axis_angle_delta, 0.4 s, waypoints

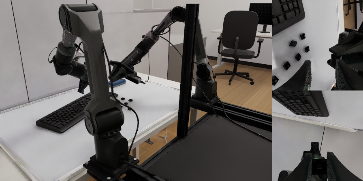R 311 -16 152, 5 88 -46, -98 -5 -20, 16. L 323 61 168, 18 -85 -49, -9 -51 86, 26. Camera -427 667 480, 61 -70 -36, -75 -66 0

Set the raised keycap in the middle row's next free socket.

right position: 0.6 1.6 0.7; rotation: 0.84 0.44 0.32 6.3; gripper: 0.9
left position: -0.9 -1.9 0.9; rotation: -0.86 -0.31 -0.40 4.5; gripper: 2.7
